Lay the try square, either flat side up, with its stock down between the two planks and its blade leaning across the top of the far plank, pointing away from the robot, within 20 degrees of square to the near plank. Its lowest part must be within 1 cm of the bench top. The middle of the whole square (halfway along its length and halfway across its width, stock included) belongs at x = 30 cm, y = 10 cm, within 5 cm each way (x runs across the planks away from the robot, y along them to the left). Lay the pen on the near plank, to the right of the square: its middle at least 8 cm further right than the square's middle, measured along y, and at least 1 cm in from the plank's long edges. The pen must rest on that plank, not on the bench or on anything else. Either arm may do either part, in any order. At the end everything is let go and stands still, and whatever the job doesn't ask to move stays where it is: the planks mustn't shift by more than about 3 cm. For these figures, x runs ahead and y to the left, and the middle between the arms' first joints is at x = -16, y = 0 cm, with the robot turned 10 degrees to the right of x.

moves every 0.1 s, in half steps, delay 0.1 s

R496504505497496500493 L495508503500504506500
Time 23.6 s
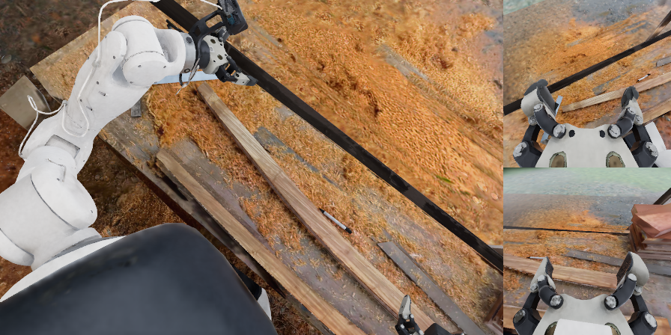C575 R605712223556530577581500442121e498701144 L500673359575558532539501408121e396680307

R492508512493492499493 L488518505502510510500
R487514521487486500489 L477532512503518518492e462456523
R484518525483482498493 L469546515502522525492e453440531
R484520528483478498490 L462554520504524529491
R482520530483478498493 L462556517502524528495
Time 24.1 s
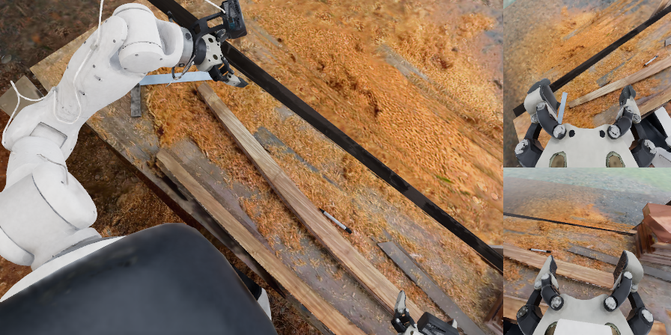C575 R602716228547538580587495451107e502700142 L496680360570567523524508403113e390672312

R482520530481478497489 L460554519502524528493e472436529
R480520530481478497492 L462552517502526528495e471426533
R482522530481478497489 L457556519504526529493
R482522530481478497493 L457556519505526528495
R484520528481478497490e553482487 L457552519505526525493
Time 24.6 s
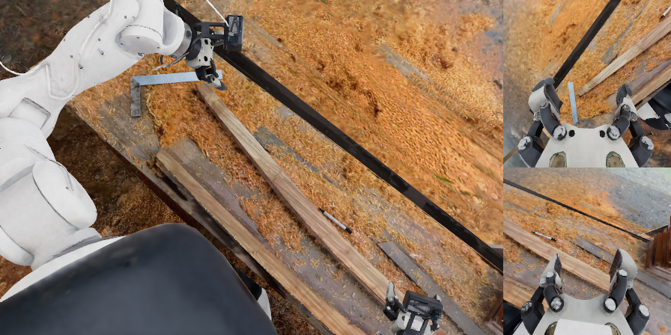C575 R597722235532550580595487471091e512698141 L486694364555583509496514401102e385659319

R482520530483478498493e557478486 L457552519503526527495e498446524
R482522527481478497489 L455552519505526525493e500446524
R481522528481478497492 L451550521505526525495
R482520530481478497489 L452552517503526524493
R484518531483478498493e560476507 L455550519506526521495
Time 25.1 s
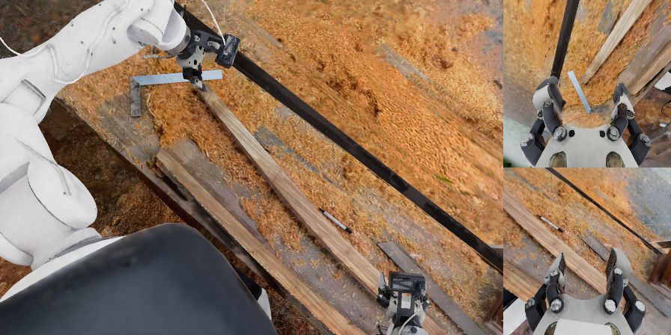C575 R592728242517563576598482493076e524695141 L474707368537593501468514406092e386649323

R484518531483478498490e564472505 L454550516504526520493e502430523
R485520527480478499493 L451548514503526518495e504390529
R481520528480476499489 L434546522506528521493e505398522
R484518531481478497492 L425554523509528521495e510420516
R490508521491488498500e539478507 L435540521504522517500e514430515
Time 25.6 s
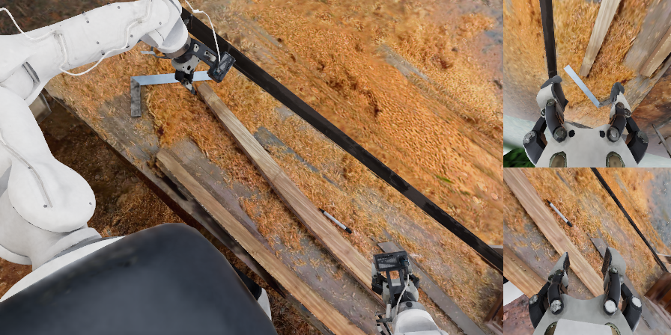C575 R587733248504575566597482516060e536690146 L467718370524597499448512416082e389638328

R489508522493486499493e542472507 L425544523503524518495e521434515
R487520518483480498493 L417548526504530520500e524442515
R482520530481478497490 L406556530505534522493e519456511
R481516534484478497493 L399560529505538522495e516470509
R483518533483478498489e543474545 L401556526506536521493e512484505
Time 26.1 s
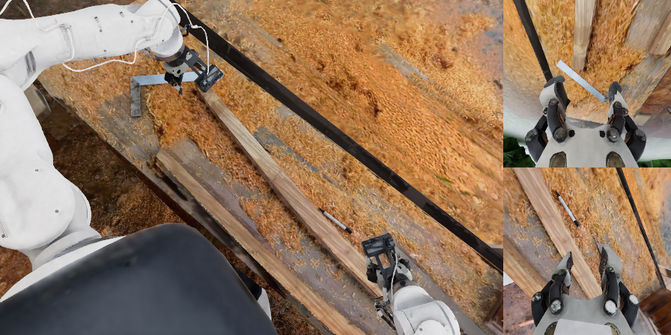C575 R583738254495583555593484533048e545687153 L456728373514599498431508428074e392630330

R483518533483480498492e546468545 L422546520504526514500
R488518526481478497489 L444540513502524507493
R482518530481478497493 L444542510502522507500
R481518534483478498490 L441542507501522508494
R481518534483478498493e530468563 L441542507502522507500
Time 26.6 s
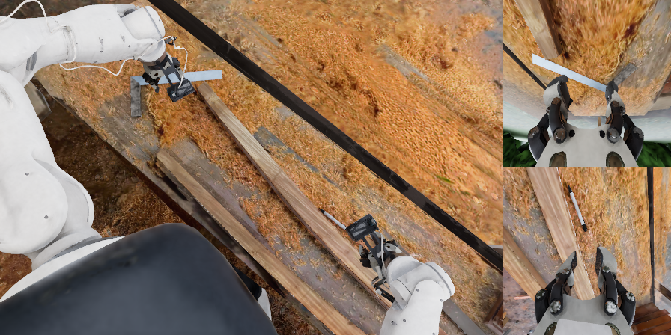C575 R578743261487591539584490553032e552682166 L437740377503600499414503448064e393629331

R483520533483478498489e539452562 L440540509502522504493
R488520529481478497492 L437540506499522504495
R485524530480478496500 L435540508499520504500
R487526528481478494500 L435538508500520503500
R489530525483478496500e520426588 L435536508500520503500
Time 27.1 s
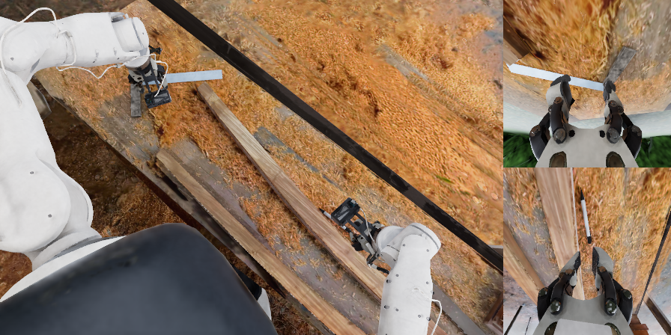C575 R572751269481596519571500570020e559671185 L422750380501600500405501469057e394631331

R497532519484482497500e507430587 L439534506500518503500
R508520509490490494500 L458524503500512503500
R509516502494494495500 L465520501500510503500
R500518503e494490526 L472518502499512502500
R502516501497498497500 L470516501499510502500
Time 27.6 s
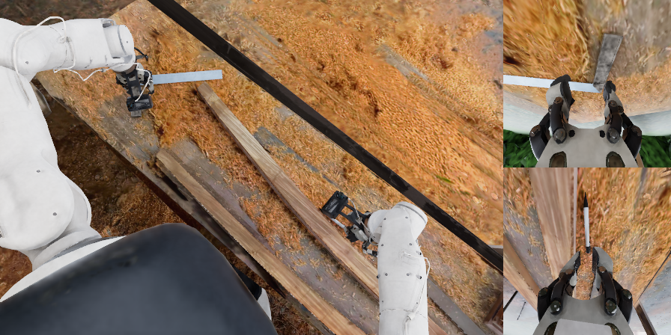C575 R571756272480597511565505576020e560661198 L412756381501600500402501481057e395633331

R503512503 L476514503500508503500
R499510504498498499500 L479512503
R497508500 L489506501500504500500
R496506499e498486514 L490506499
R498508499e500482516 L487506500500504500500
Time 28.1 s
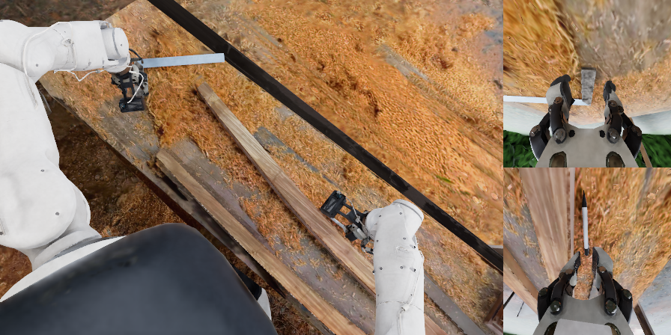C575 R571759272481598510564505577020e559660201 L408759382500600500401500486057e396634332

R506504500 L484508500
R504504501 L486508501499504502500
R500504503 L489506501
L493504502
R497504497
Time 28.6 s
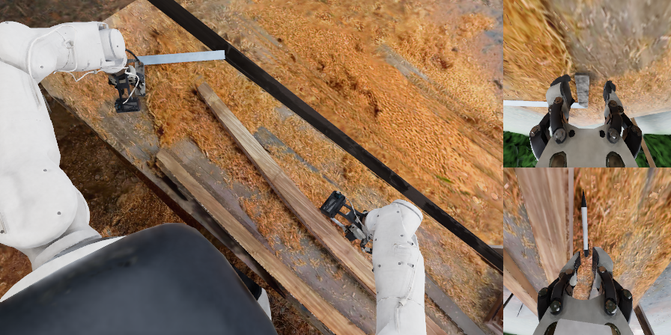C575 R571760272482598509564505577020e559658203 L405760382500600500401500489057e397635332

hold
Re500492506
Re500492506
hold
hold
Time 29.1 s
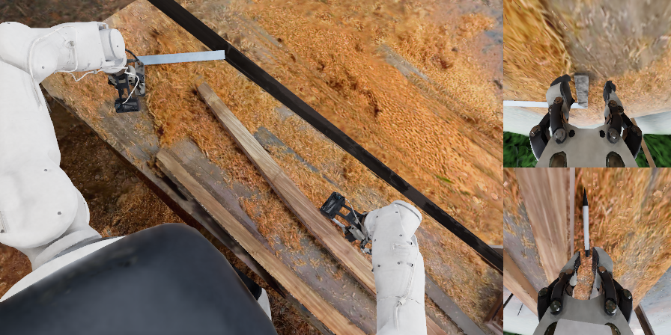C575 R571760272482598509564505577020e559658204 L405760382500600500401500489057e397635332

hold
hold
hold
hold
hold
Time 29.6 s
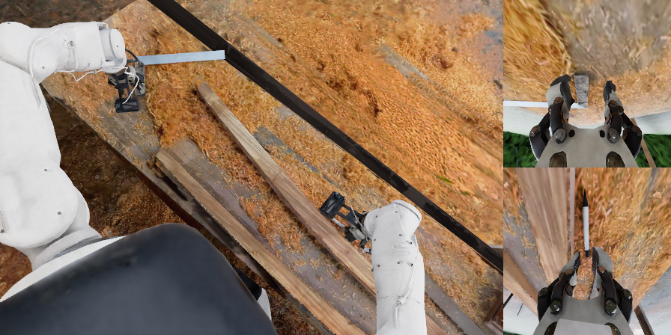C575 R571760272482598509564505577020e559658204 L405760382500600500401500489057e397636332

R500504500 L501500511504502501500
R500508500 L502500523507502501500
R501518498 L502498541513502500500
R501526496 L503498555517500502500
R500528494 L506498561519500503500
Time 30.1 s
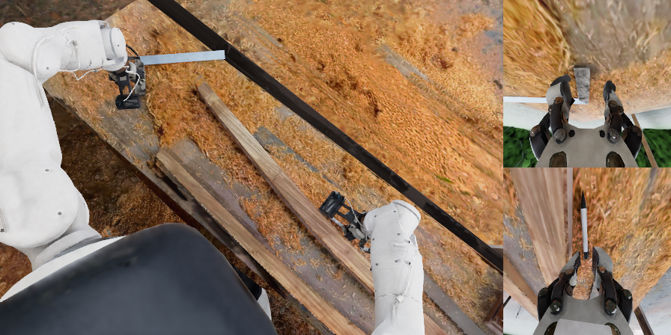C575 R571762273482598510564504577020e558659205 L405760388499600507401500490057e399636333

R499524492e487502518 L506498555517502502500
R498518493e490496518 L503498539513500500500
R504512493 L501508530509500502500
R502510494 L502516525507500501500
R500510494 L502518523507500501500
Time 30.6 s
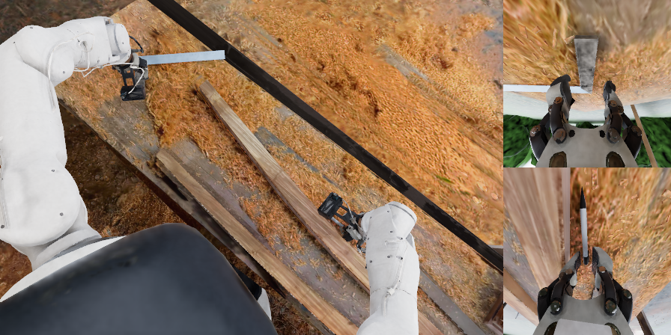C575 R571766273482598510564504577020e555659208 L406762400498598519400500490057e403640334

R500508494 L497510513
R500506494499498502480 L499510504
R498506493499498502480 L500512503
R501506496498500499491e497492510 L502514501
R501504496498500499491e495490512 L500512500
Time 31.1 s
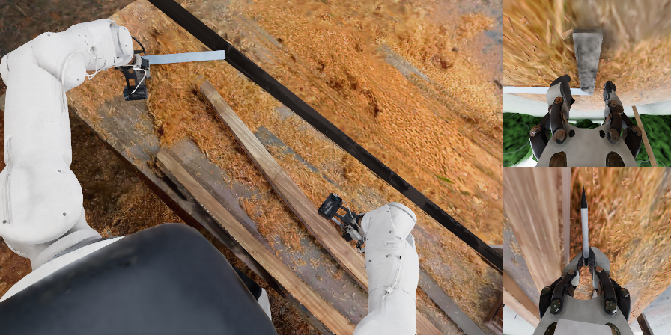C575 R571767273481598510564505577009e555660209 L406764401498598521401500490057e406644334

R501504496498498499491 L500508500
R501504496 L499508502
R501504496 L502510501
R501504496 L500506500500500500460
R501504496 L500502500500500500460
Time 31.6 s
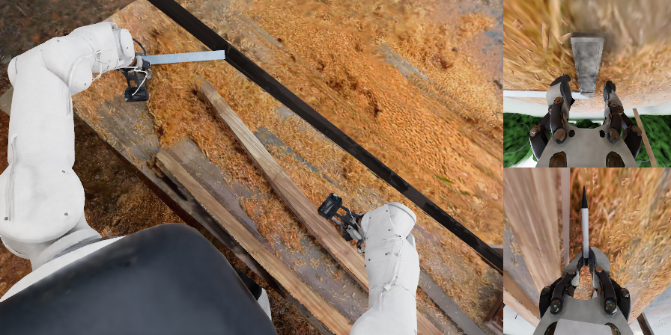C575 R571767273481598510563505577009e555658210 L406767401498598521401500490050e408647334

R501504496 L502500501500500500460
R501504496e496496507 L500500500500500500471
R501504496e496496507 L500500500500500500471
R501504496 L500500500500500500471
R501504496
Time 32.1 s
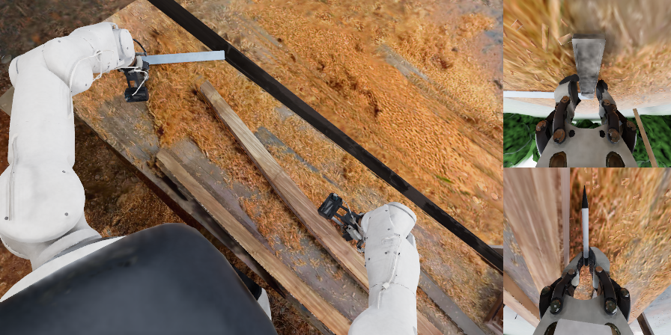C575 R571767273481598510563505577009e554658211 L406767401498598520401500490030e408647334

R501504496
R501504496
R500504494
R500504494
R501504496
R501504496
R500504494
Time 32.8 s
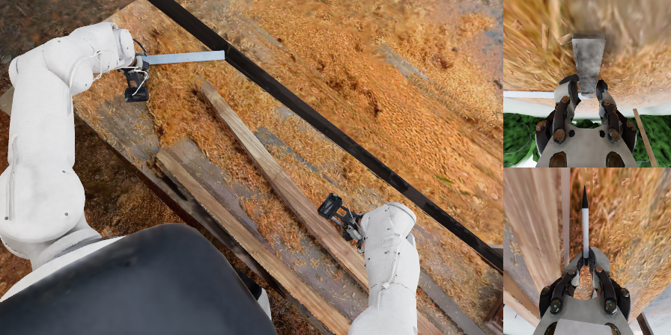C575 R571767273481598510563505577009e555657211 L406767401498598521401500490030e408647334

R500504494
R501504496
R501490496 L501488498501500496490
R501476496 L504476498501500490490
R503448500 L507452498503500481490
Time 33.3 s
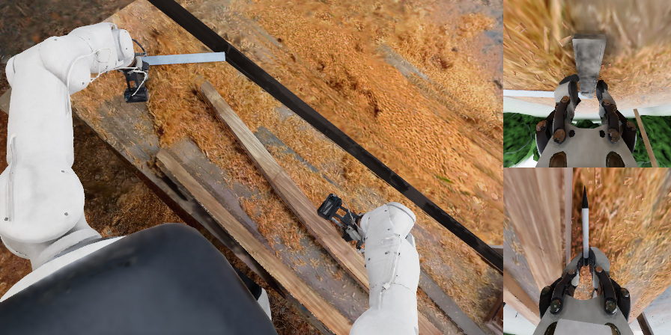C575 R570766272481598509563505577009e555656210 L406766401499598520400501490030e406645333

R506426505 L508436497504500477490
R506434508 L507442498504498480490
R506452508 L510458501503498484490
R503476503 L510478501501500490490
R504488501 L507490504
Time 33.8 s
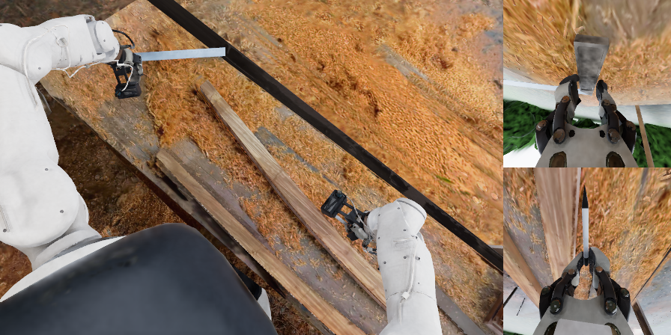C575 R571753272481598509563505577009e561647207 L407755399514597522402516490029e395635331

R503496500e498492506 L505496504
R503496503e498492506 L503496505
R503496503 L502496504501498498484
L502498504
R500500500 L500500500
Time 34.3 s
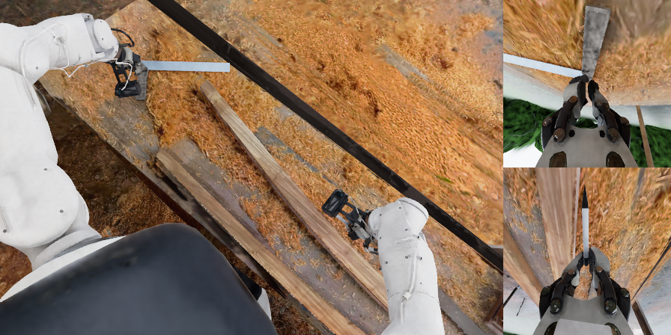C575 R571753272481598509563505577009e561645207 L408754400515596522402517490000e394635331

L500500500
hold
hold
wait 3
R496500486 L500506497499504504540
R491500471 L502510494496506507540
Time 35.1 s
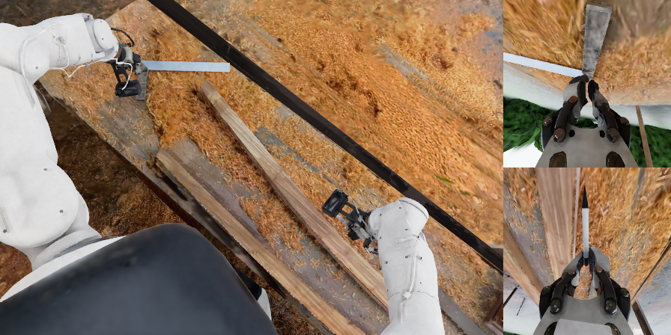C575 R570753272481598510563504577009e562644205 L408754400514597522402516491010e396636332

R487500447 L506522490494512516540
R484498436 L506532487492516525526
R482498429500500500492 L506540487493514520513
R480500428 L505542491495510515505
R479500426500500500492 L495538493496504507500
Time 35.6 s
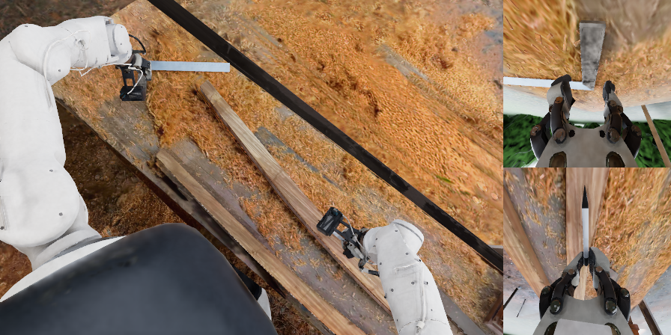C575 R566753259482598510564504577009e567639195 L409761397502599517400503500055e402639334

R479498429 L498532496
R479498429501502498492 L493522499
R479498429 L498516499
R479500426 L498510499500500503460
R479500429 L501506498500502500460
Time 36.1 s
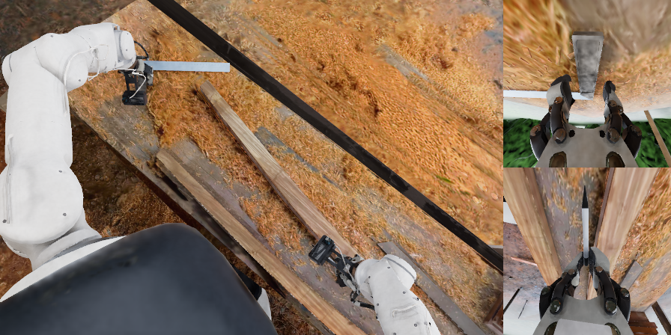C575 R560753240483598511564503577009e571635178 L409767397500599516400500500043e407644334

R479498429 L501502498500502500460
R479498429e500504423 L500502500500500500472
R479498429501502498492e496508418 L500502500500500500472
R475500434 L498502499500500500472
R483500459
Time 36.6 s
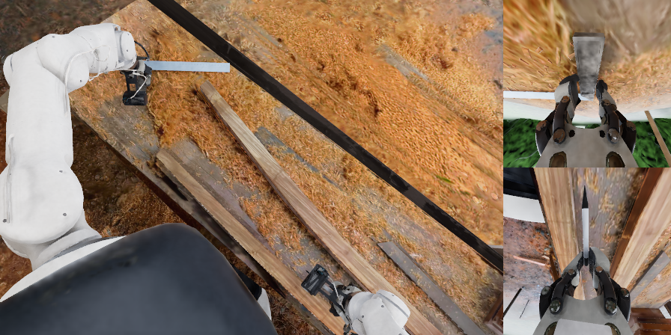C575 R556752224483598512565502576009e571634163 L409767397500599516400500501030e407645334

R490504465
R492508464
R487510460
R493506478
R496512489
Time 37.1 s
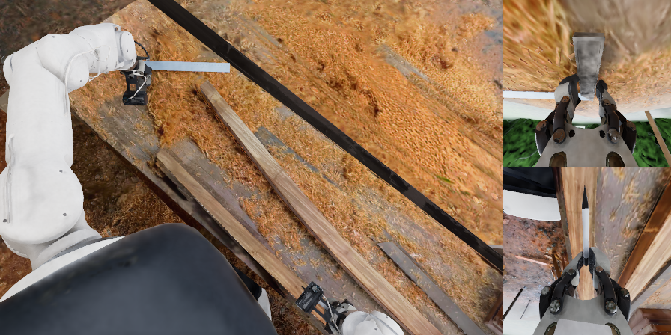C575 R553754215483598512565502576009e570634155 L409767397500599516400500501030e407645334

R498518493
R496520489e498516493
R498518490e498516493
R499516492
R500512494
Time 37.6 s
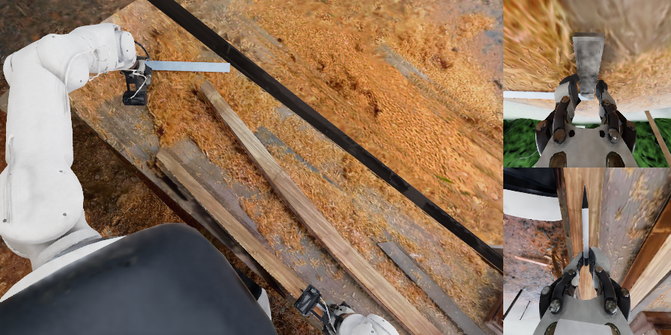C575 R552757214483598512565502576009e569637154 L409767397500599516400500501030e407645334

R500510497
R498512499
R498514499
R500508500
hold
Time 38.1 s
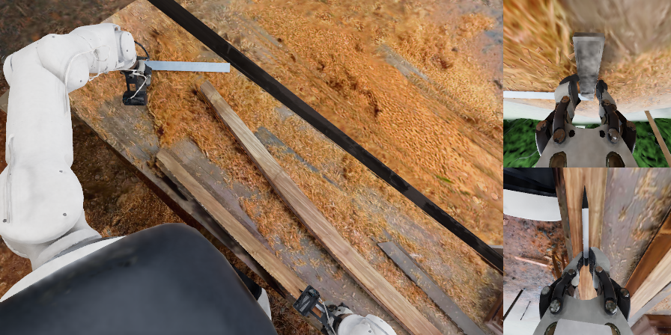C575 R552760213483598512565502576009e570638155 L409767397500599516400500501030e407644334

hold
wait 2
R500500497502500501514 L501490498500500497490
R500500497502500501512 L501480498499500492490
R500500497500500500509 L503454500500500484490
L503436503501498480490
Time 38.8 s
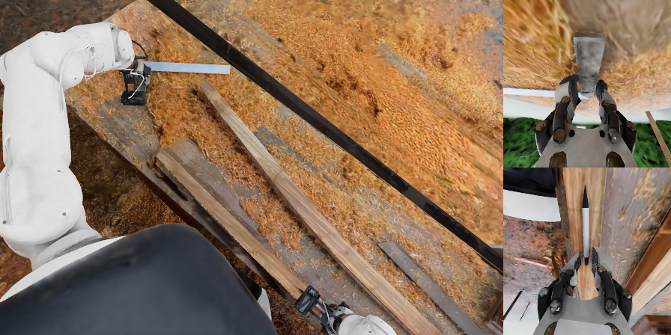C575 R552760213483598513565502576019e569638154 L409764396504599515400504502030e404642333

R501484498 L520438488501494477490
R503468497 L535448472503492479490
R507446498 L548470459502490486475
R507432498 L551488456499490492494
R506442502 L543496465500496494500
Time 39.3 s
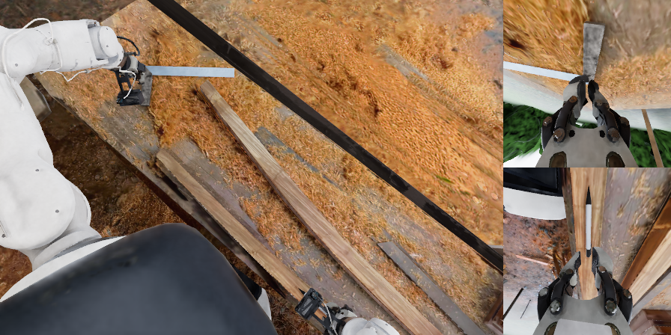C575 R553751212483598511564502576020e569635150 L415754388516597517402517494000e390632329

R500500500500500500500 L500500500500500500500
R500500500 L500500500
R500494497
R502490504 L508500494
hold
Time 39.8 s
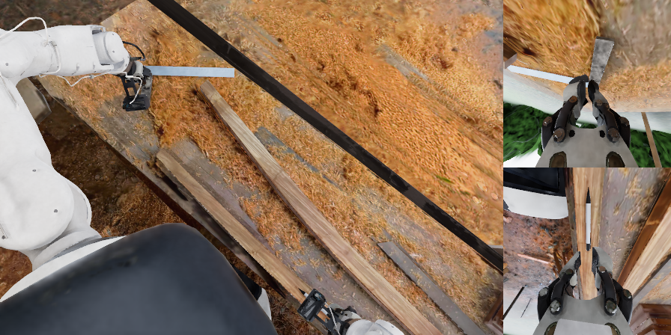C575 R553749212483598511564503577020e568633148 L417754387516597517402517494000e390632329

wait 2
L498502506496502502540
L495508512492504506540
L488522524487508515540
L482530530482510521526
L485520524489508516513
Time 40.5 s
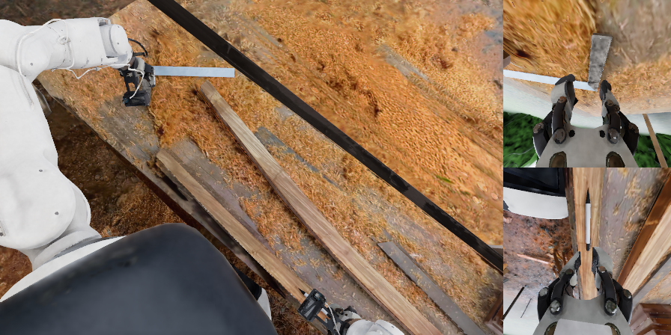C575 R553748212483598511564502576020e568633148 L416756389510599508401511497047e396634332

L487522515494504510505
L487528510492504509500
L491528511494506510500
L493518508496502507500
L495514503
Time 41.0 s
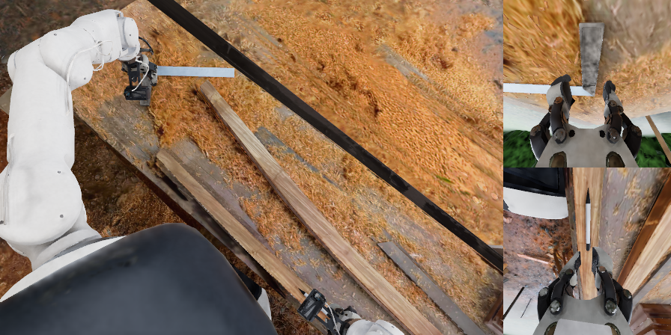C575 R553748212483598511564503576020e568633148 L413762393501600500400501501056e410645335

L497514500
L498516499
L501516498
L501510498
L501510498
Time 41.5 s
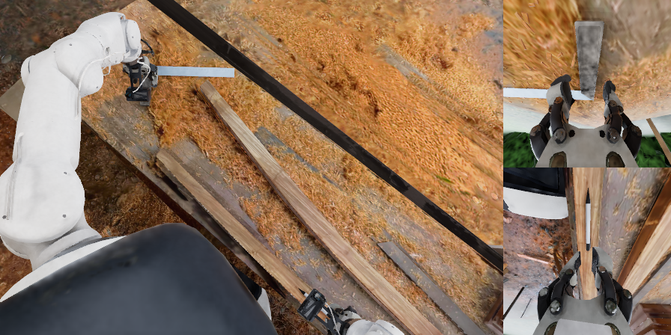C575 R553748212483598511564503576020e568633148 L413765394501600500400501501056e413649334

L500512500
L501510498500502500460
L500504497500502500460
L501502498500500500460
L501500498500500500472
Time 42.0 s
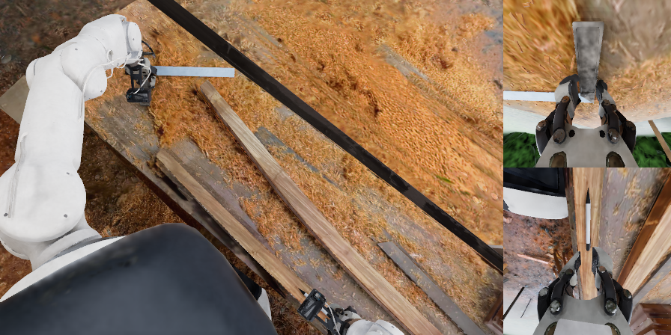C575 R553748212483598511564503576020e568633148 L413767394501600501400501501030e414651333

L501500498500500500472
L501500498498500499472
hold
hold
hold
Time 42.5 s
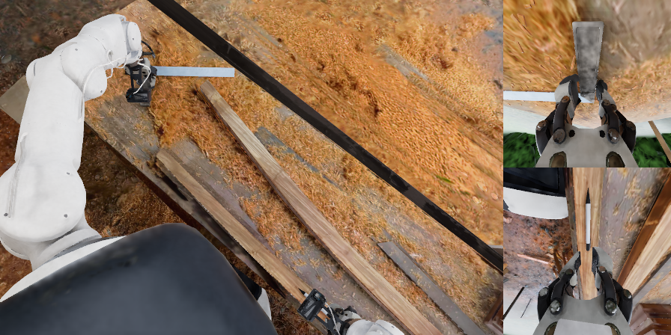C575 R553748212483598511564503576020e568633148 L413767393501600500400501501030e413651333

hold
L500498500
L500494500
L500486503
L499478504
L498476506
L499476504
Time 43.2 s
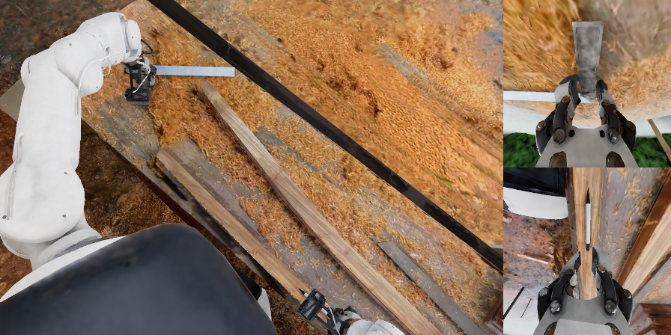C575 R553748212483598511564503576020e568633148 L413764393501600500400501501030e412648334

L502482504
L502486504
L500492503
L497494503
L497496503
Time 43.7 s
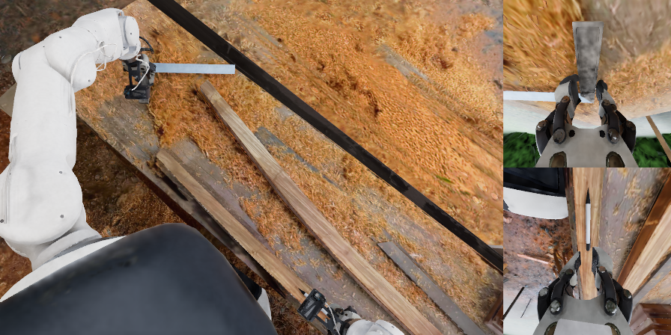C575 R553748212483598511564503576020e568633148 L414762393501600500400501501030e411645335

L497496503
L497498503
L497498503
L497498503
L497498503
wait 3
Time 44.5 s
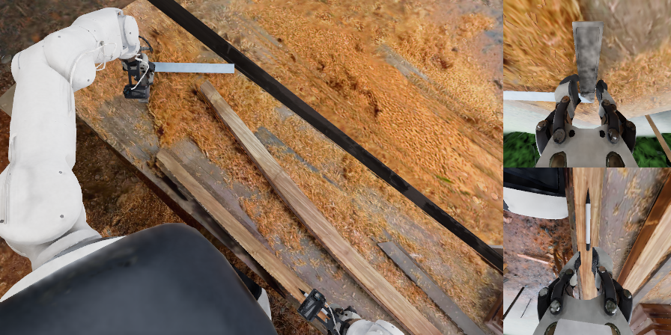C575 R553748212483598511564503576020e568633148 L413761394501600500400501501030e409643334

hold
L500490500501500496490
L500480500501500490490
L511464491500498479490
L521454479501496472490
L536466465501492477490
L550484451500490487490
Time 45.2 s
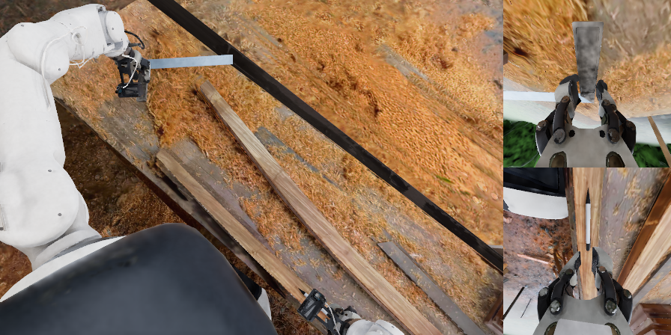C575 R553748212483598511564503576020e568633148 L414754391514599501401514499030e401637333

L562494443499490492490
L559498443499490492490
L557498443500490494490
L555500442500490497490
L559498443500490494490
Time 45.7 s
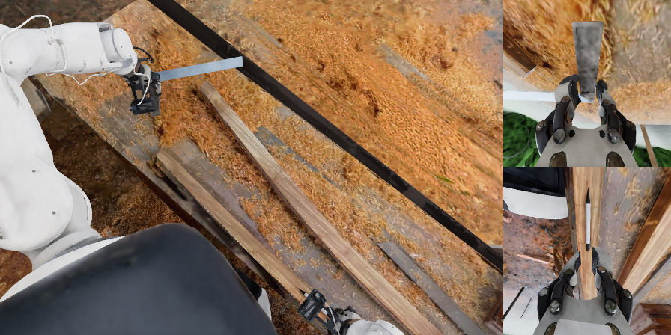C575 R553748212483598511564503576020e568633148 L426754376518598504403519487030e390631329

L557498443500490494490
L554500443501490496490
L554500441500490494490
L554498441498490496490
L551500444500490497490
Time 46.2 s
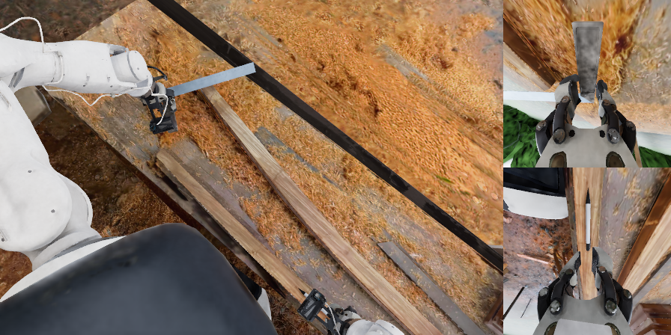C575 R553748212483598511564503576020e568633148 L438754363520598507405521476030e387630327

L552500442500490497490
L550502438500492497490
L550502438500492497490
L552502436498492496490
L552500439498492496490
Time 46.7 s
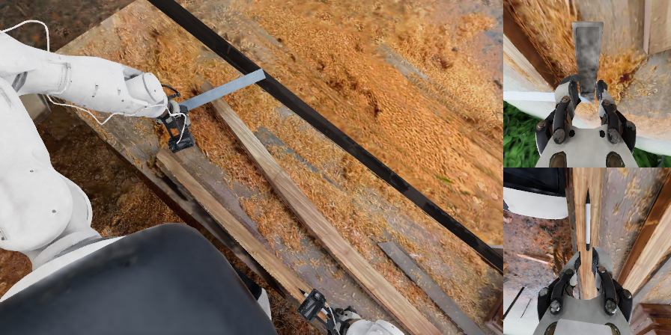C575 R553748212483598511564503576020e568633148 L448754351521597510409523467030e388631328

L550500438500492497490e515516507
L550502438500492497490e519520508
L549504434497490497490
L549502437500490497490
L552500439500492497490
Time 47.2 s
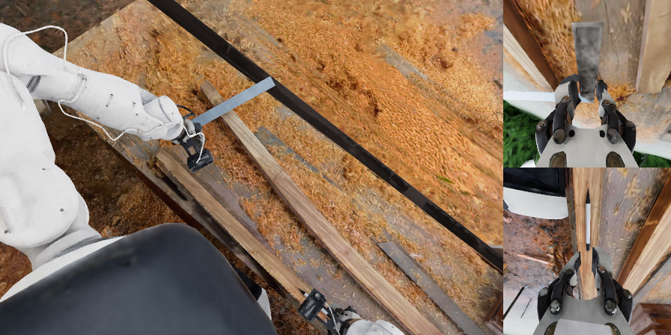C575 R553748212483598511564503576020e568633148 L459755337522597513413525457029e393634331

L550502435498492496490
L549502437500492497490
L549502437500492497490
L552500436500492497490
L550500435500492497490
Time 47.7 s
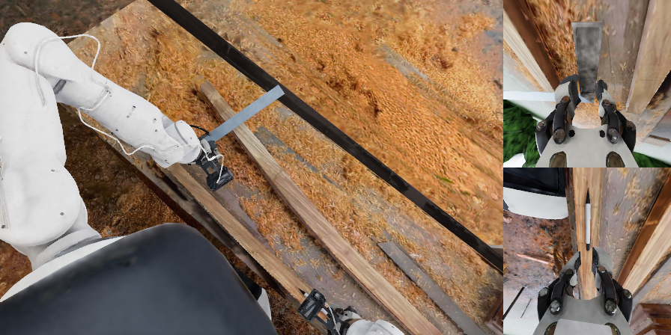C575 R553748212483598511564503576020e568633148 L471756324522596517419527448029e404639334

L549500434498492496490e543540502
L547500435497492497490e541544498
L547502435497490497490
L550502435498490496490
L549502437500492497490
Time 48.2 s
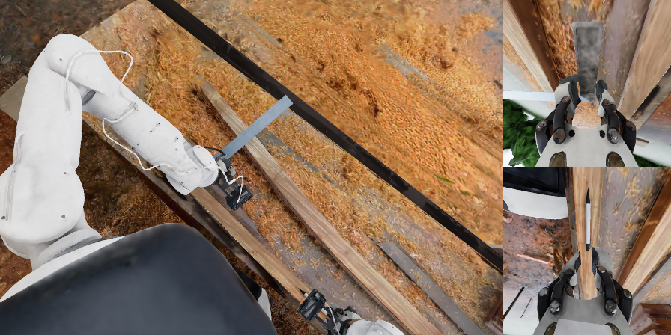C575 R553748212483598511564503576020e568633148 L483756308522596519426529439029e417649334

L546504440500492497490
L545504441500492497490
L528502461
L524506468498496499490
L525512471501494498490
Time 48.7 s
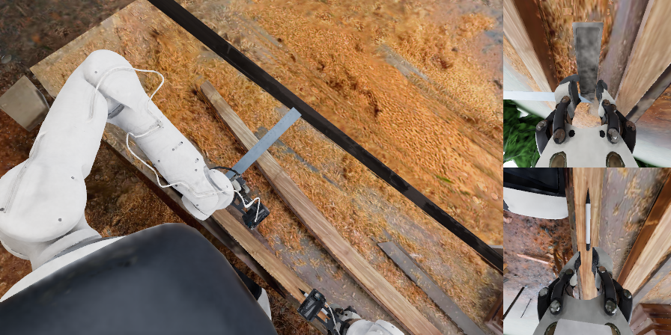C575 R553748212483598511564503576020e568633148 L491757298521595522431530434029e429657332

L527512465500496497490
L515506479e509520489
L509510487e504516493
L508514488
L508516488498500499490
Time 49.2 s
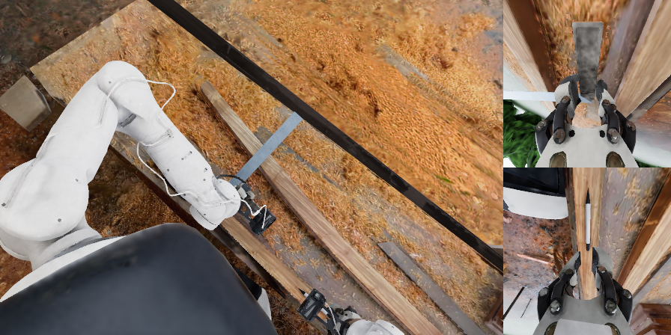C575 R553748212483598511564503576020e568633148 L495760294521595522433531433029e433661329

L506512490
L506512490
L506508490500500500490
L504508493
L502510494
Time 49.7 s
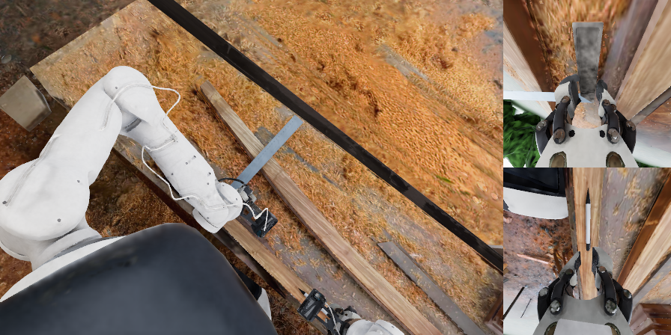C575 R553748212483598511564503576020e568633148 L496763293521595522433531432029e435663328

L502510494
L502504494
L504500495
L505500494
L504498493
L504498493
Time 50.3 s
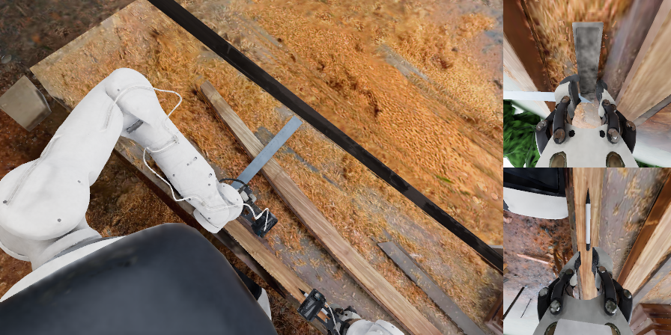C575 R553748212483598511564503576020e568633148 L496765293521595522433531432029e435664328

L502498494
L502498494
L501498496
hold
hold
hold
